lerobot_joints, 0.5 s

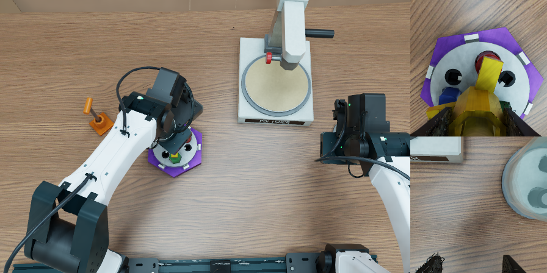R joints -1 72 52 -52 2 1, 264 -265 125, 31 -4 -95, -6 -100 2, 42. L joints -22 97 70 -52 3 20, 313 110 95, 16 -13 -98, -68 -74 -1, 36. Camera 26 45 903, 33 -1 -94, -3 -100 1
{"right_j1.pos": -1.0, "right_j2.pos": 72.4, "right_j3.pos": 52.1, "right_j4.pos": -52.0, "right_j5.pos": 1.6, "right_j6.pos": 0.8, "right_grip.pos": 47, "left_j1.pos": -22.3, "left_j2.pos": 97.0, "left_j3.pos": 69.7, "left_j4.pos": -51.7, "left_j5.pos": 3.2, "left_j6.pos": 19.9, "left_grip.pos": 40}

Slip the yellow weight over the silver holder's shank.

{"right_j1.pos": -1.0, "right_j2.pos": 72.4, "right_j3.pos": 52.1, "right_j4.pos": -52.0, "right_j5.pos": 1.6, "right_j6.pos": 0.8, "right_grip.pos": 47, "left_j1.pos": -22.3, "left_j2.pos": 98.8, "left_j3.pos": 68.7, "left_j4.pos": -50.7, "left_j5.pos": 3.3, "left_j6.pos": 20.0, "left_grip.pos": 0}
